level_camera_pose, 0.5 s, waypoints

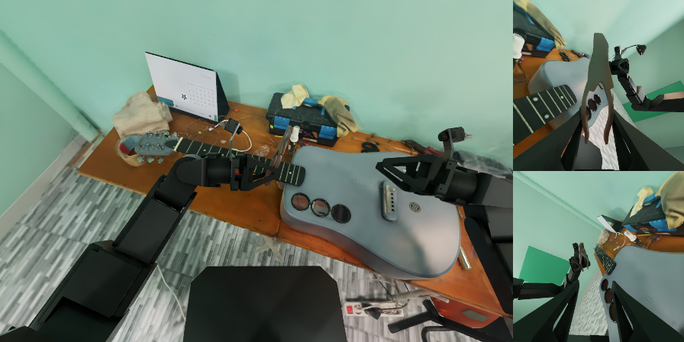R 266 364 222, -89 13 45, 32 87 38, 50. L 33 387 220, 98 16 6, 17 -77 -62, 41. Base. Camera 573, 0 87 50, 100 0 0
R566591305411513545532587538050 L508597305598516506517423438041 B500500500

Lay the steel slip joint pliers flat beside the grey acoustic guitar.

R591595293434557549572567520045 L480599308580560498532454417000
